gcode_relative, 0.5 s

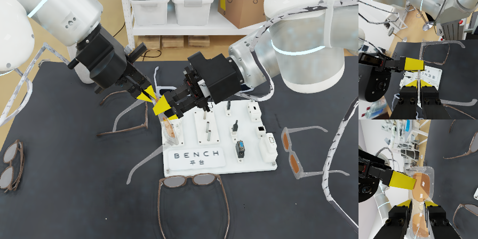R 519 65 231, -32 87 -37, 13 -35 -93, 22. L 558 92 244, -9 -63 -77, -32 75 -58, 4. Camera 110 35 685, 65 -1 -76, -1 -100 0

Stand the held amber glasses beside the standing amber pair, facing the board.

T1 G91 G1 X0.0 Y0.0 Z0.8 A0.0 B0.0 C0.0 S43.5
T2 G91 G1 X-0.2 Y0.3 Z-0.2 A0.0 B0.0 C0.0 S0.0
